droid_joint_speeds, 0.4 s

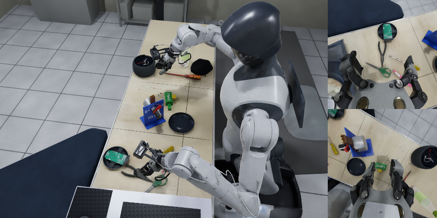R joints 3 -36 31 -115 -13 30 87, 458 -172 255, 53 23 -82, 46 -89 5, 43. L joints 80 -52 -111 -124 36 -5 -77, 453 343 169, 76 -23 -61, -28 -96 1, 121. Camera 291 835 1122, 9 -64 -76, -99 -15 1

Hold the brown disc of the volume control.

[0.36, -0.38, -0.45, 0.28, 0.17, 0.09, 0.00, 0.66, 0.00, 0.00, 0.00, 0.00, 0.00, 0.00, 0.00, 0.00]
